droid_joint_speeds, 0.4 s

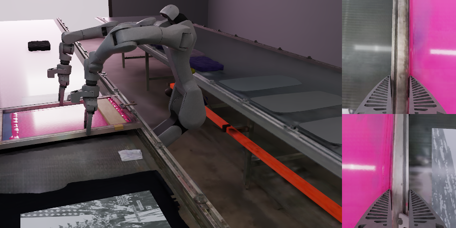R joints 9 -65 -86 -67 84 -71 4, 415 -493 68, 19 1 -98, 5 -100 0, 44. L joints -32 25 124 -106 -170 5 58, 329 35 69, 15 1 -99, 5 -100 0, 45. Base. Camera 552 1925 833, -32 -88 -34, -94 34 0

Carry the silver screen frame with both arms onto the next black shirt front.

[-0.04, -0.02, 0.08, -0.30, 0.87, 0.00, -0.93, 1.00, -0.13, 0.36, 0.17, -0.20, 0.18, 0.13, -0.10, 1.00, 0.000, 0.000, -0.002]
